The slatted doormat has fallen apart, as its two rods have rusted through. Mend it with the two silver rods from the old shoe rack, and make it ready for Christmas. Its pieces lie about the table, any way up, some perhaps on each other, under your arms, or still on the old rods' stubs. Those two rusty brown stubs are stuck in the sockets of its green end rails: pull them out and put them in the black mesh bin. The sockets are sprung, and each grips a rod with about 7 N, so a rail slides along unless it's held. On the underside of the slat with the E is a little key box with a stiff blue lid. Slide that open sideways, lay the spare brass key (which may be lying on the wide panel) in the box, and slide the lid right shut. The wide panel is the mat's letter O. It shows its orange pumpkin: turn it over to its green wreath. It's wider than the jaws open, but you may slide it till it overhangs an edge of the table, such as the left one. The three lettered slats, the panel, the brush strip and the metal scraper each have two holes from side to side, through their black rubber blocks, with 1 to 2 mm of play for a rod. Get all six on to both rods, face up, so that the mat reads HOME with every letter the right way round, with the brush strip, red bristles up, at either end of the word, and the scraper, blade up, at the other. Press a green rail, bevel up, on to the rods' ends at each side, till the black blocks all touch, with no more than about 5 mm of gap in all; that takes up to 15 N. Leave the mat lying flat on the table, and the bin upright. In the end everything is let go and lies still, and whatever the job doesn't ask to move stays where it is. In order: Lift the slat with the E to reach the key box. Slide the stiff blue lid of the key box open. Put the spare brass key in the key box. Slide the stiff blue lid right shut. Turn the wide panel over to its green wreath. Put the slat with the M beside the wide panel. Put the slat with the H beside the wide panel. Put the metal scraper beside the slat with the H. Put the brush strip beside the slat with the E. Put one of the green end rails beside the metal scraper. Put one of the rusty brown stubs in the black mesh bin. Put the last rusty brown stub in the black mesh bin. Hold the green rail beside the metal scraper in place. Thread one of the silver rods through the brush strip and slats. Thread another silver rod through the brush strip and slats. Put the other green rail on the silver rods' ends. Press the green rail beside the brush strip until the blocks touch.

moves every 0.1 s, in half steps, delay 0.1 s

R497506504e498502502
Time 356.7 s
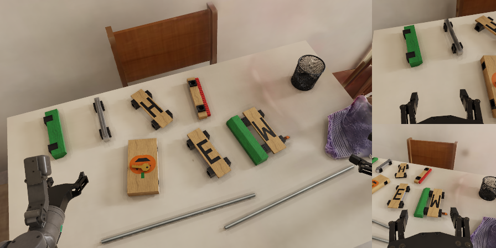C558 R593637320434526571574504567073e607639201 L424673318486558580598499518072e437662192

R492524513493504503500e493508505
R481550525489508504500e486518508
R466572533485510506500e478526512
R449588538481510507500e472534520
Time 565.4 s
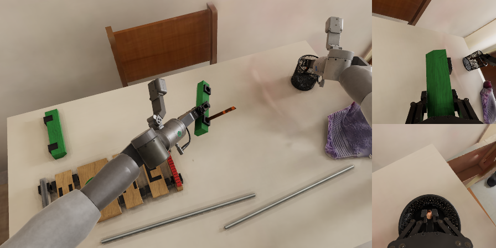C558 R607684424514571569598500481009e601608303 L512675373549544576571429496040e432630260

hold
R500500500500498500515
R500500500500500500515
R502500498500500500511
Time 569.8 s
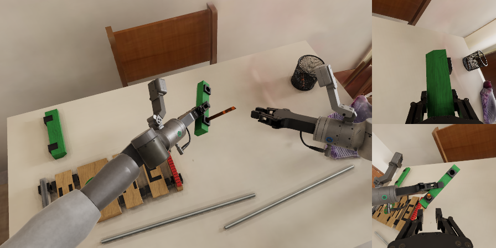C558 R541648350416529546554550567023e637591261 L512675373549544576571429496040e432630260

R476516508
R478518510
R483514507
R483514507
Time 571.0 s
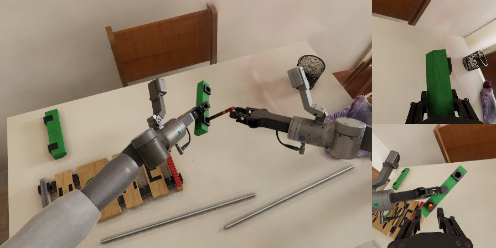C558 R530654354416529546554550568027e633595272 L512675373549544576571429496040e432630260

R493510505
R493508505
R495508503
R495506503
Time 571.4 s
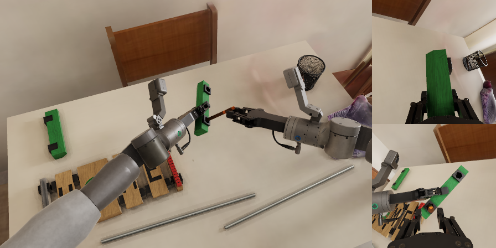C558 R528655355416529546554550568027e632596274 L512675373549544576571429496040e432630260

R495506505
R495506505
R495506505
R495506505
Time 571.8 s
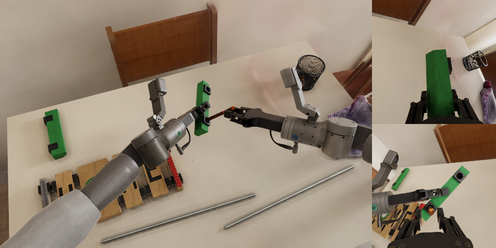C558 R526655355416529546554550568027e631596275 L512675373549544576571429496040e432630260

R493506505
R493506505
R493506505
R495506505
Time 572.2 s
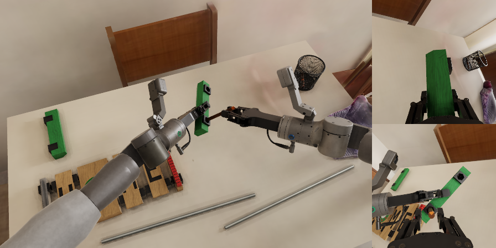C558 R525656356416529546554550568027e630597276 L512675373549544576571429496040e432630260

R497504504
R502502502
R502502502
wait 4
R500502500500500500473
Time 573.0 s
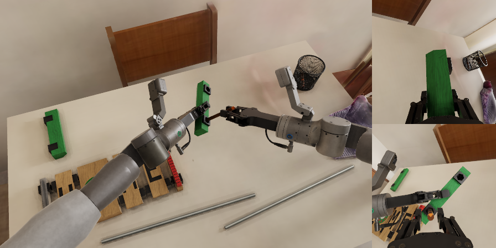C558 R524656357416529546554550567027e630597277 L512675373549544576571429496040e432630260

R500500500500500500473
R500500500500500500486
R500500500500498500493
R500500500500498500493
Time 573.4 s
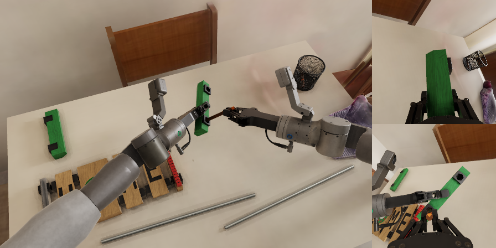C558 R524657357416529546554550567008e630597277 L512675373549544576571429496040e432630260

R500500500500500500493
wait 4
R508488499
R518480499
R525472498
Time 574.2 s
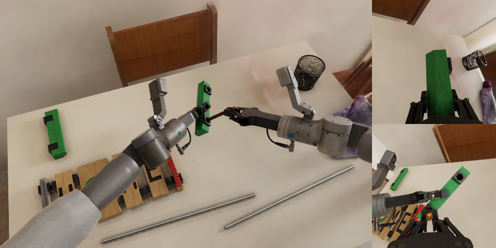C558 R526656357416529546554550567009e630596276 L512674373549544576570429495040e432630260

R525470498 L496502501
R524472500 L496502499
R524472500
R514482500
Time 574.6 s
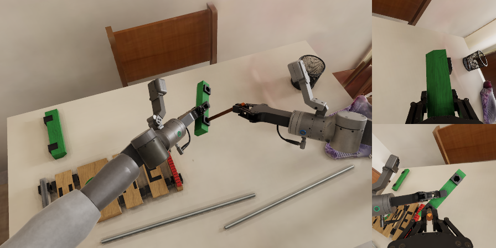C558 R530651356416529546554550567009e633594272 L512675373548544576571429496040e432630260

R506492503
hold
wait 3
R508500512503502496493e500500502
R528508539506504489493e497502508
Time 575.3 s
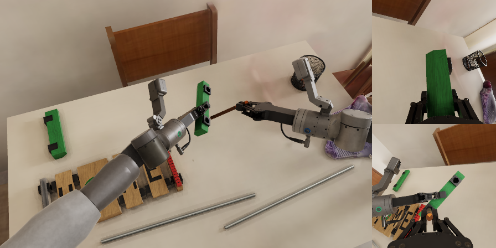C558 R532649357416529546554550567009e633594271 L512675373549544576570429496040e432630260

R556518575510508479493e493504515
R583518610513514474493e488508522
R611514633514520468493e485510526
R636512643512524464493e483512529
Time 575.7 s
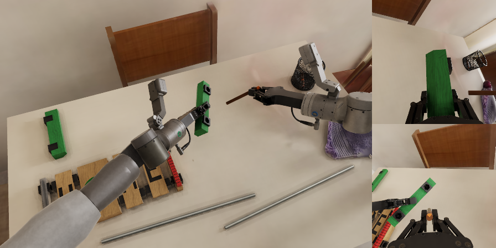C558 R545653374425539554566535566009e632595274 L512675373549544576570429496040e432630260

R656504645510530465493e482512531
R668498634508534467493e480512531
R671496615503534470493e481512529
R661494591500534476493e481512527
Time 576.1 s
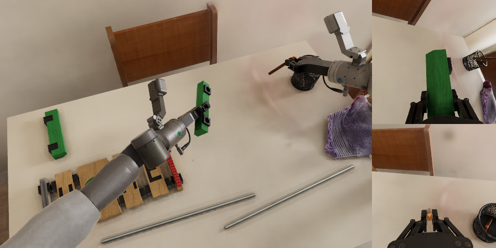C558 R573654399447550568583514554009e629597279 L512675373549544576570429496040e432630260

R641494567499530482493e484510522
R608498543498524487493e487508516
R567500524499514492493e492506509
R525502508501506496493e497502504
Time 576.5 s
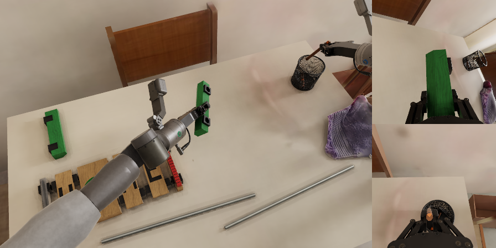C558 R604653414471557577594501534009e625599283 L512675373549544576570429496040e432630260

R504504501
hold
hold
hold
